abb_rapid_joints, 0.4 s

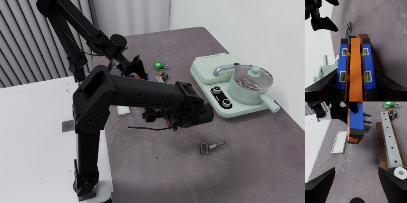R joints 5 104 77 -72 -54 -87, 290 -136 136, -16 80 -58, 98 6 -19, 70. L joints -44 77 35 13 8 85, 270 18 134, 54 -70 -47, -41 27 -87, 52. Camera 136 -619 687, 19 68 -71, 96 -27 -1
T_ROB_R: MoveAbsJ [5.4,103.6,77.1,-71.5,-54.3,-86.6], vmax, fine, tool0;
T_ROB_R: g_MoveTo 70.4;
T_ROB_L: MoveAbsJ [-43.9,76.5,34.8,13.5,8.2,85.4], vmax, fine, tool0;
T_ROB_L: g_MoveTo 51.9;

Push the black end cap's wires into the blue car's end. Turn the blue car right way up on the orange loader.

T_ROB_R: MoveAbsJ [5.4,103.7,77.1,-71.7,-54.4,-86.7], vmax, fine, tool0;
T_ROB_R: g_MoveTo 70.3;
T_ROB_L: MoveAbsJ [-38.5,78.9,27.0,41.8,16.7,115.5], vmax, fine, tool0;
T_ROB_L: g_MoveTo 39.5;
